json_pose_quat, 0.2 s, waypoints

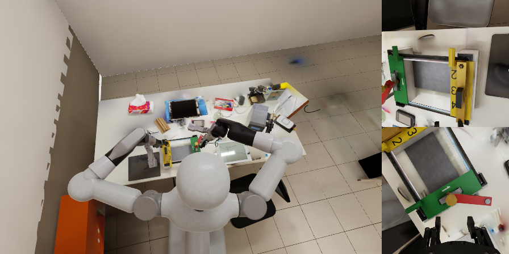R 402 -30 190, 12 32 -94, 93 -36 -1, 45. L 380 223 194, 17 -35 -92, -14 92 -38, 31. Camera -80 33 1331, 46 1 -89, 0 -100 -1
{"right": {"position": [0.402, -0.030, 0.190], "rotation": [0.102, -0.812, -0.557, -0.141], "gripper": 0.045}, "left": {"position": [0.380, 0.223, 0.194], "rotation": [0.073, -0.088, 0.976, -0.186], "gripper": 0.031}}

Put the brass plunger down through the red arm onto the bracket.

{"right": {"position": [0.400, -0.044, 0.204], "rotation": [0.099, -0.814, -0.555, -0.143], "gripper": 0.046}, "left": {"rotation": [0.072, -0.088, 0.976, -0.186], "gripper": 0.032}}
